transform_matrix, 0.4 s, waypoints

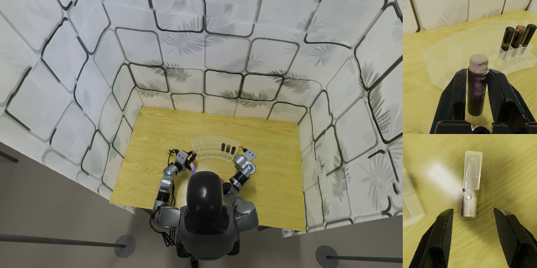R 291 -184 49, 19 -21 -96, -74 -67 0, 40. L 339 72 107, 72 -64 -27, -66 -75 4, 19. Camera -109 9 1177, 47 2 -88, 1 -100 -2
right matrix: 0.643 -0.742 0.191 0.291 -0.711 -0.671 -0.210 -0.184 0.284 0.000 -0.959 0.049; gripper: 0.040
left matrix: 0.226 -0.656 0.720 0.339 -0.146 -0.754 -0.641 0.072 0.963 0.039 -0.266 0.107; gripper: 0.019

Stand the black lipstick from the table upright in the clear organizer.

left matrix: 0.038 -0.571 0.820 0.363 -0.031 -0.821 -0.570 0.017 0.999 -0.003 -0.049 0.093; gripper: 0.012
